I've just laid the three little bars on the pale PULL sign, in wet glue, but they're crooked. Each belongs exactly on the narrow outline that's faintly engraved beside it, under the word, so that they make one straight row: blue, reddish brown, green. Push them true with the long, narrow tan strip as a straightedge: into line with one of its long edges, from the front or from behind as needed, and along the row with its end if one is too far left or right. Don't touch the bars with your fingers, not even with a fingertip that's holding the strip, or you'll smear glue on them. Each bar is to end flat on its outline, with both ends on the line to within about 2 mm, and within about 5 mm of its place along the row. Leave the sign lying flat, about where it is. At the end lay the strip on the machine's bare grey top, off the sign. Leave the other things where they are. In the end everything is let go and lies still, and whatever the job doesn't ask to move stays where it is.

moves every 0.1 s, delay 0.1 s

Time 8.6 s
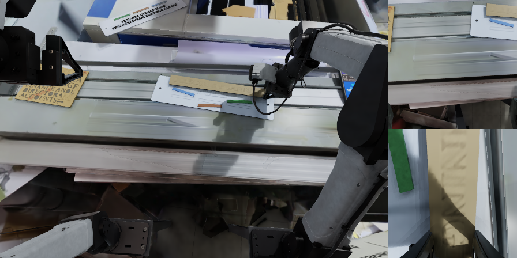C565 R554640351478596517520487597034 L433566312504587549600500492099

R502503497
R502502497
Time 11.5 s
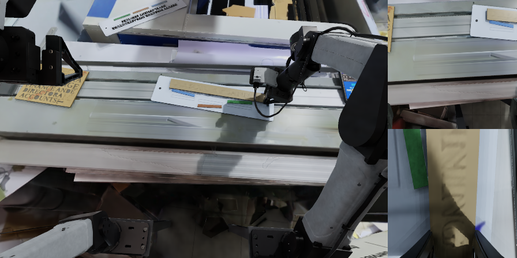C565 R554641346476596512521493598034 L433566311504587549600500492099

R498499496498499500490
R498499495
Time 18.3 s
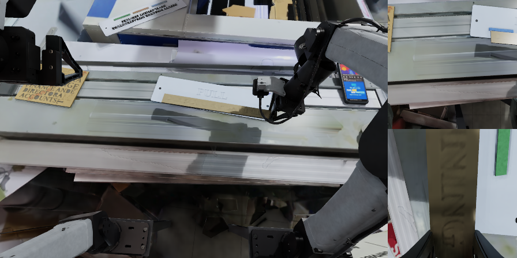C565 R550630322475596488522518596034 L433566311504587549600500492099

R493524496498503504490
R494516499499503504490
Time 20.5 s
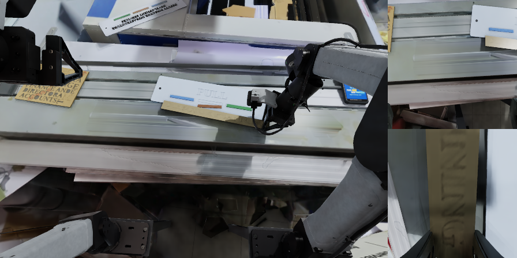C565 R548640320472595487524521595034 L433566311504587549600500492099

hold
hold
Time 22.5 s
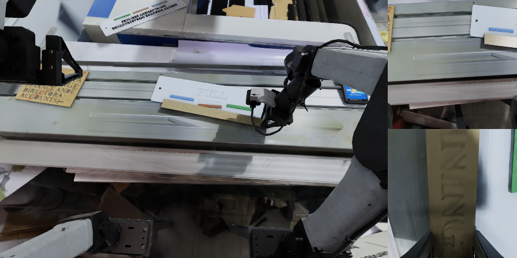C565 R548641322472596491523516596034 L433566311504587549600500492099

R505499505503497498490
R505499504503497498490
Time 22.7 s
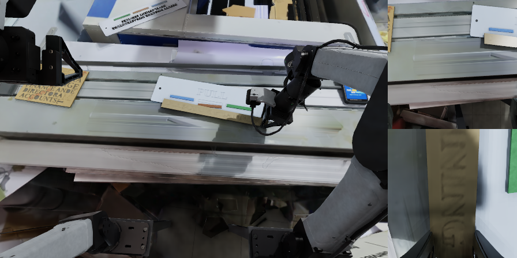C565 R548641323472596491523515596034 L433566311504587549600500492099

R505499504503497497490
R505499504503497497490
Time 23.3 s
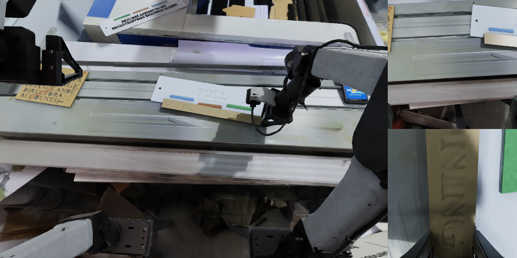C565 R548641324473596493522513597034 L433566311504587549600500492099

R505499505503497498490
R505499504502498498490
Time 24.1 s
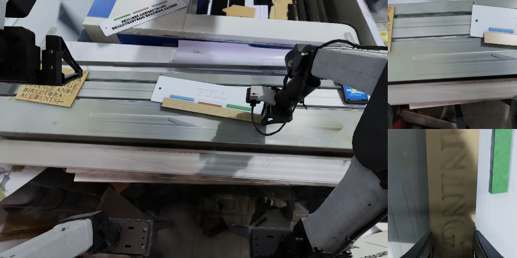C565 R549641326473596496521510597034 L433566311504587549600500492099

R505499504502498497490
R505499504502498497490
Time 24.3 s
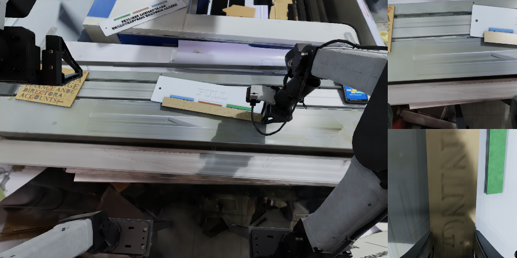C565 R549641327474596497521509597034 L433566311504587549600500492099

R505499505503498497490
R505499505503498498490
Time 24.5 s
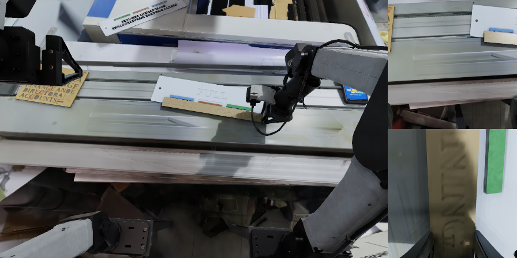C565 R549641327474597498521507598034 L433566311504587549600500492099

R505499504502498498490
R505499504502498498490
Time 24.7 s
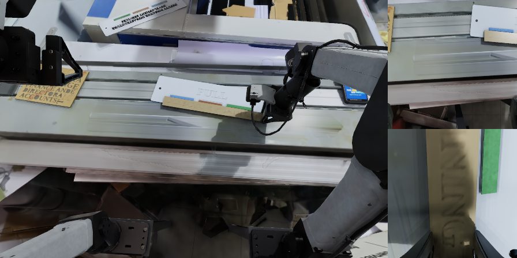C565 R549641328474597499521507598034 L433566311504587549600500492099

R505499504502499498490
R505499504502499498490
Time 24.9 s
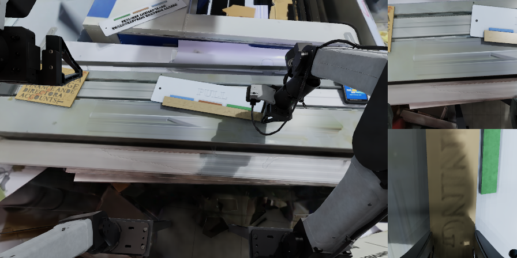C565 R549641328474597499521507598034 L433566311504587549600500492099

R505499504502499498490
R505499504502498497490
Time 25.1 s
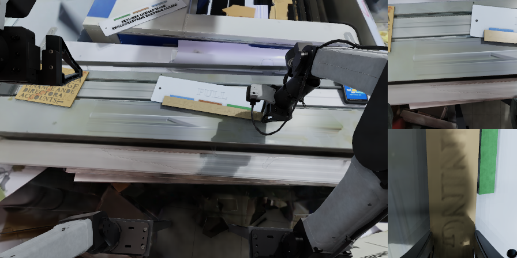C565 R549641328474597500521506598034 L433566311504587549600500492099

R505499503501498498490
R505499502
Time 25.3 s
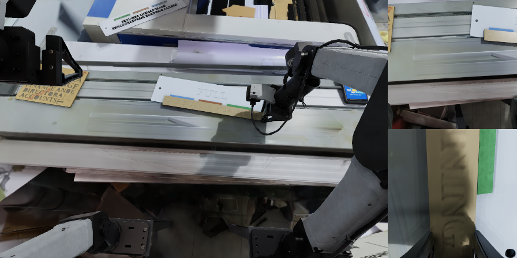C565 R549641329474597500521506598034 L433566311504587549600500492099

R505498503501499498490
R505498503
R504499503
R504498503
R504498503
R504499503
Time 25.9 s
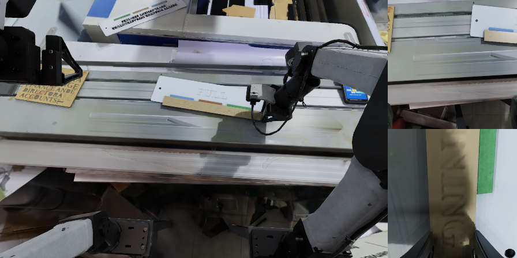C565 R549641329474597500520505598034 L433566311504587549600500492099

R503499502
hold
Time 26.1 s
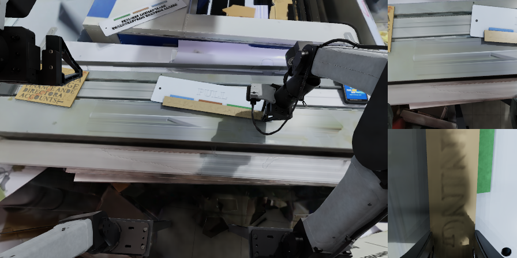C565 R550641329475597501519504598034 L433566311504587549600500492099

hold
R500500499
R500500497499500500490
R500499495498501500490
R499499494497501500490
R499499494
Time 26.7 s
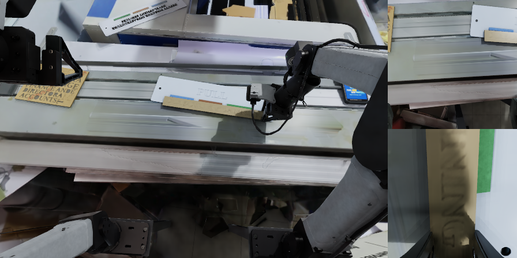C565 R550641329475597500519505598034 L433566311504587549600500492099

R499500494
R500500496
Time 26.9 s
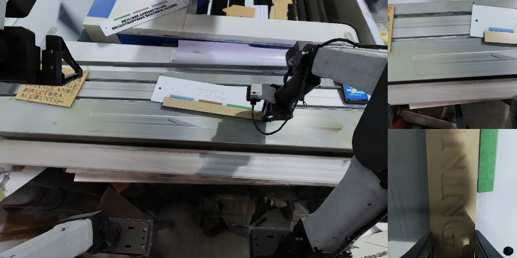C565 R550641329475597500519505598034 L433566311504587549600500492099

R500501497
R500501498
R500502499500501500490
R501502500
R501501500
R500501499
R500501501501501500490
R500501501
R500501501
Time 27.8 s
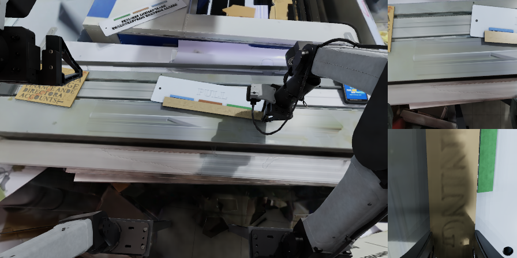C565 R550641329475597500519505598034 L433566311504587549600500492099

hold
hold
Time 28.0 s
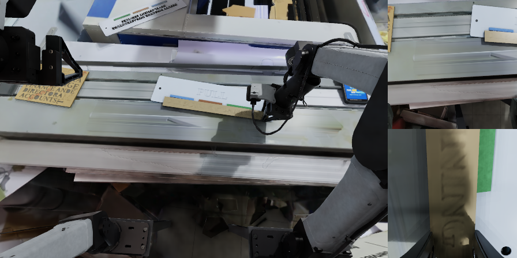C565 R550641329475597500519505598034 L433566311504587549600500492099

hold
hold
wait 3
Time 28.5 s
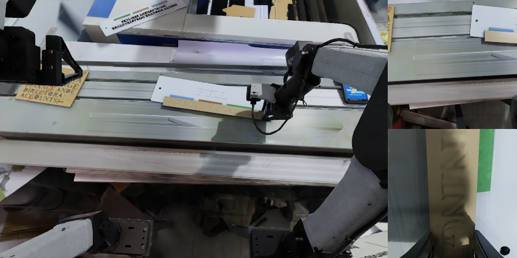C565 R550641329475597501519504598034 L433566311504587549600500492099

R500502499
hold
R500501498
R500501498
R500501498
R500501498
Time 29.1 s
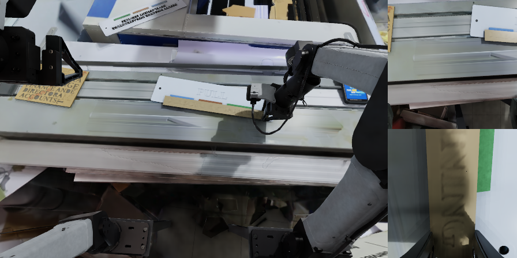C565 R550641330476597501519504598034 L433566311504587549600500492099

R500501498
R500501498
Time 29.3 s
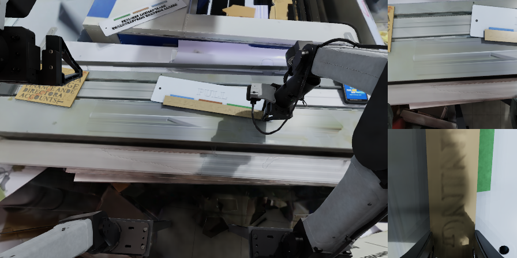C565 R550641329476597501520504598034 L433566311504587549600500492099

R500501498
R499501494498499501490
R498500491497499501490
R498496489496499502490
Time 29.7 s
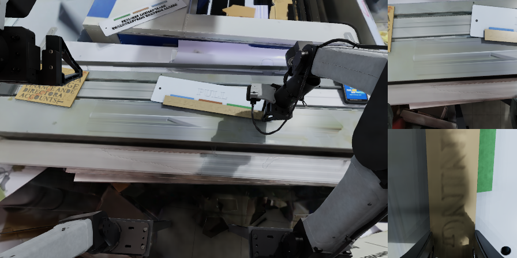C565 R550641329475597500520505598034 L433566311504587549600500492099

R498491488495499503490
R499483482499497502490
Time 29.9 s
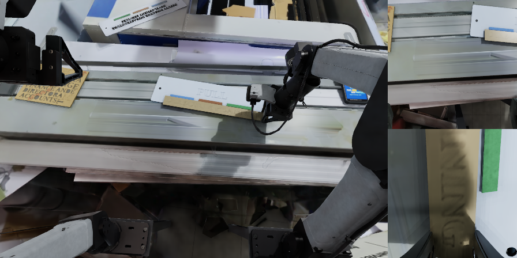C565 R549641327475597498521508597034 L433566311504587549600500492099

R500474481505496501490
R501480476509494499490
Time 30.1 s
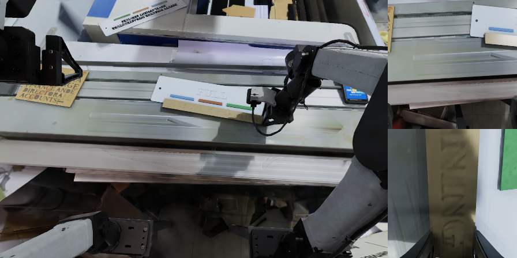C565 R549641324474596494522512597034 L433566311504587549600500492099

R501487476512493499490
R500498485510494500490
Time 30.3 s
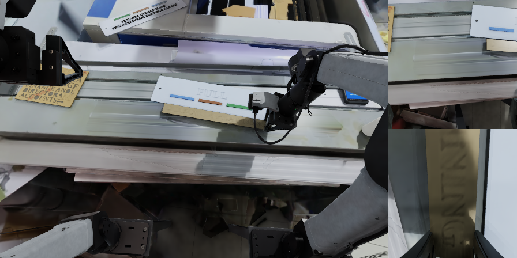C565 R550639318476597496521509597034 L433566311504587549600500492099

R499503493506495501490
R498501501505495502490
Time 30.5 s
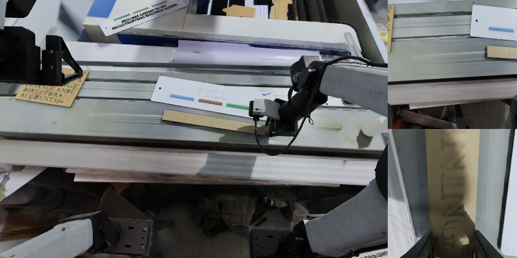C565 R550641315477597499519506598034 L433566311504587549600500492099

R498499502504496502490
R499500502503496501490
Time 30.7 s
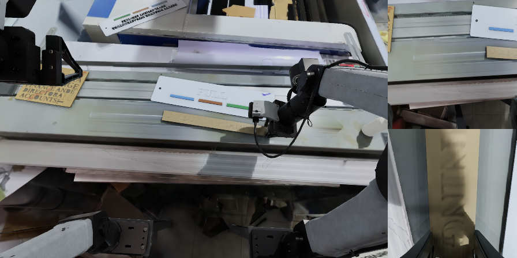C565 R550642315476597500519505598034 L433566311504587549600500492099

R499501501503496501490
R499500501502496501490
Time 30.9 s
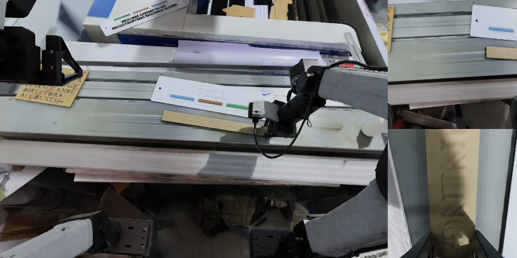C565 R550642316476597501519504598034 L433566311504587549600500492099

R500499500502497501490
R500498500501497501490
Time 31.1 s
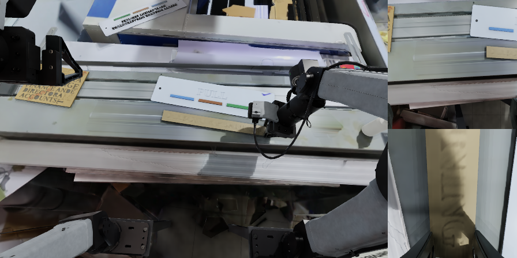C565 R550643316476597501519503598034 L433566311504587549600500492099

R500498500501497501490
R500498500502497501490
R500498500502497501490
R500498500501497501490
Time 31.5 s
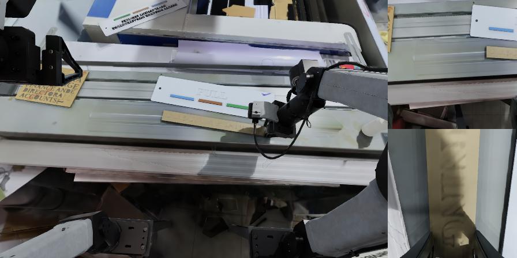C565 R550643316476597502518503598034 L433566311504587549600500492099

R499498500
R499498500
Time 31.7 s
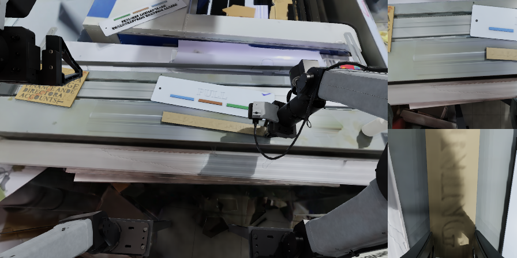C565 R550643316476597502517503599034 L433566311504587549600500492099

R498498501
R498498500
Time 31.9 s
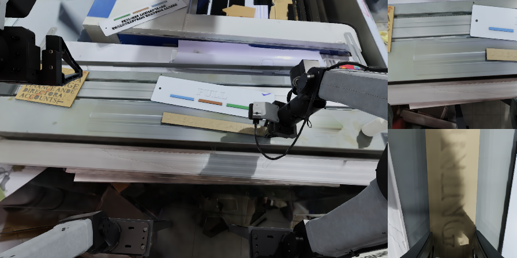C565 R550643316476597502516502599034 L433566311504587549600500492099

R498498501
R498498501
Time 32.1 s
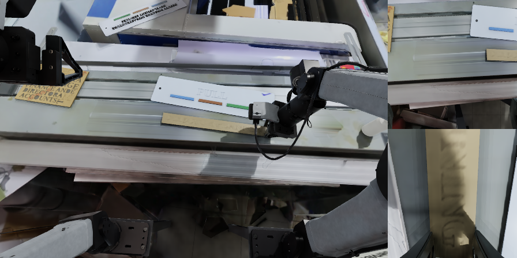C565 R550643316476597502516502599034 L433566311504587549600500492099

R499498501
R499498501501500501524
R499498501501500501524
R499498501501500501520
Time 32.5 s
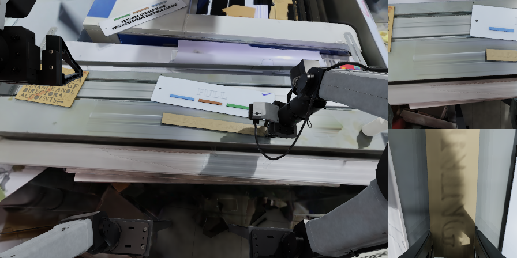C565 R550643316476597502516502599045 L433566311504587549600500492099

hold
hold
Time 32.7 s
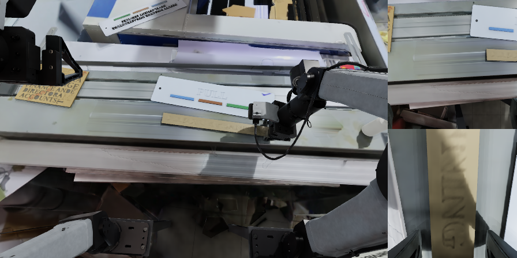C565 R550643316475597502516502599056 L433566311504587549600500492099

hold
R503489500
R505479499
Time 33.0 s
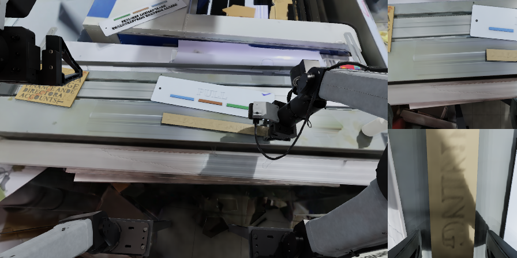C565 R550642316475597502516502599056 L433566311504587549600500492099

R505461502
R505446509504500499500
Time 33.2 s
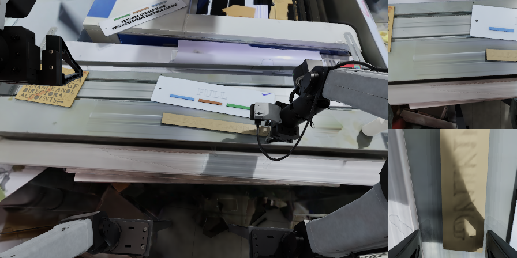C565 R550639313474597499516506599056 L433566311504587549600500492099

R504436515506499498500
R503434515506500498500
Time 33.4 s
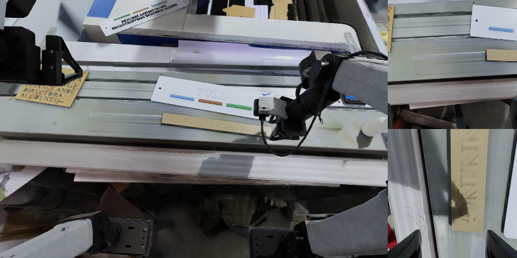C565 R551631312474597498516506598056 L433566311504587549600500492099

R502448514505500498500
R502461512505500499500
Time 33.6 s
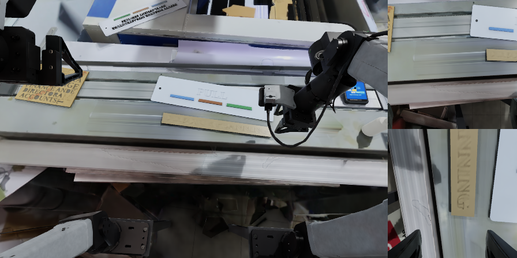C565 R551620314474597499516505599056 L433566311504587549600500492099

R502478509503500499500
R502488508
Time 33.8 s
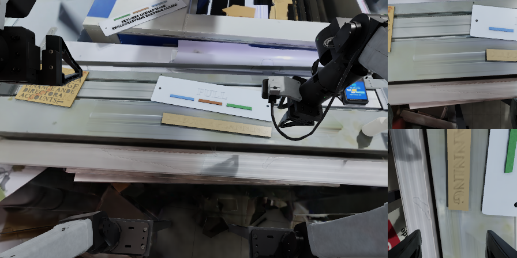C565 R551615314474597500516504599056 L433566311504587549600500492099

R502492508
R501494507
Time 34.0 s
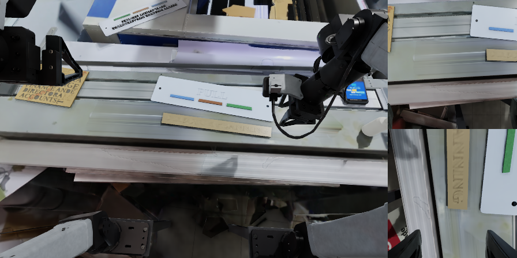C565 R551614315475597501516503599056 L433566311504587549600500492099

R501494507
R501494506
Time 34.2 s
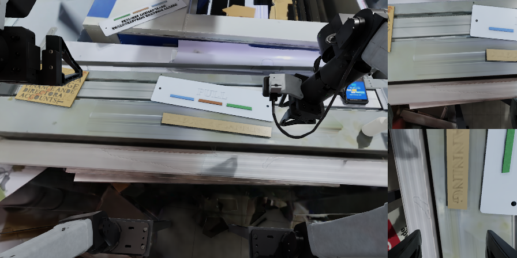C565 R551614315475597501516503599056 L433566311504587549600500492099

R501496505
R501499503
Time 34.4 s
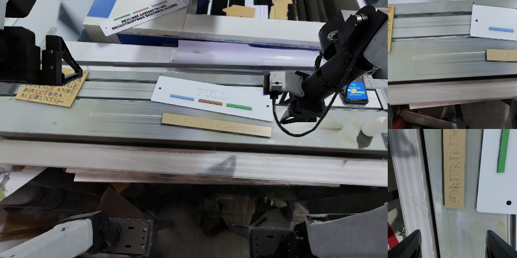C565 R551613316475597502516502599056 L433566311504587549600500492099

hold
hold
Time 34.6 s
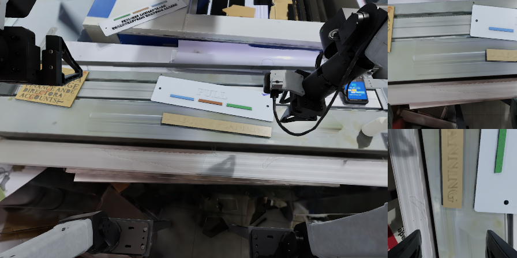C565 R551612316475597503516501599056 L433566311504587549600500492099

hold
R501502500
R501502500
R500502500
R500502500
R500502500
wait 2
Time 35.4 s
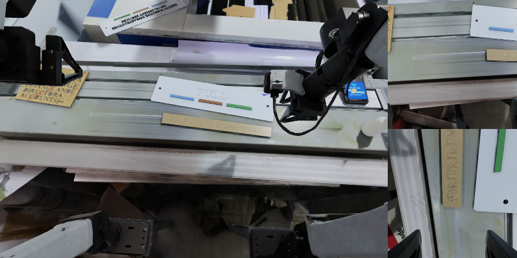C565 R551612316475597503516501599056 L433566311504587549600500492099

hold
hold
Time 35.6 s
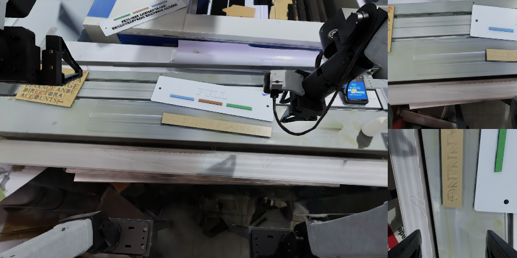C565 R551612316475597503516501599056 L433566311504587549600500492099

hold
hold
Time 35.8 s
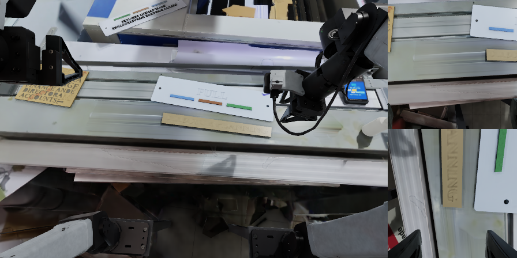C565 R551612316475597503516501599056 L433566311504587549600500492099

hold
hold
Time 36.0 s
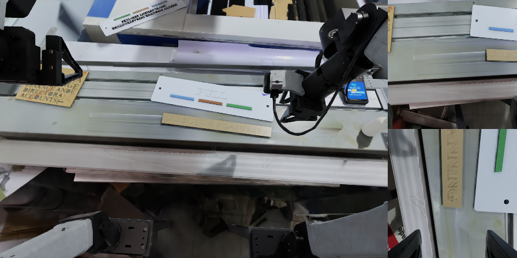C565 R551612316475597503516501599056 L433566311504587549600500492099

hold
hold
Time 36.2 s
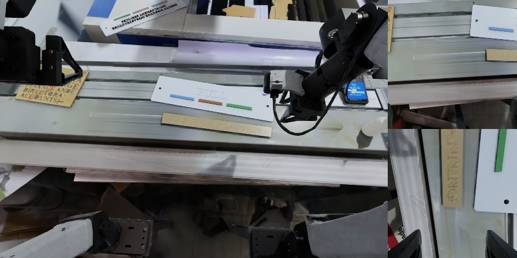C565 R551612316475597503516501599056 L433566311504587549600500492099

hold
hold
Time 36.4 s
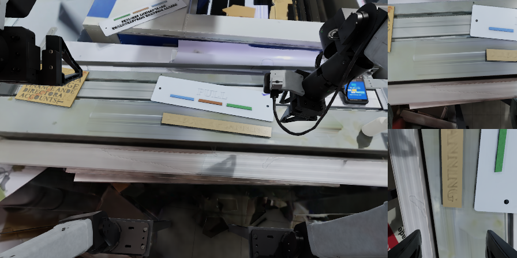C565 R551612316475597503516501599056 L433566311504587549600500492099

hold
hold
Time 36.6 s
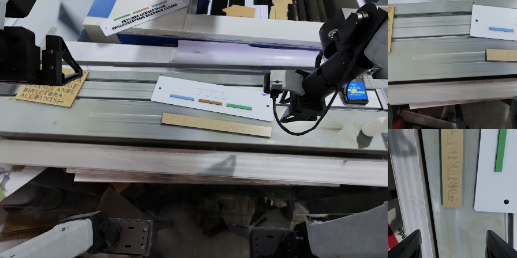C565 R551612316475597503516501599056 L433566311504587549600500492099

done
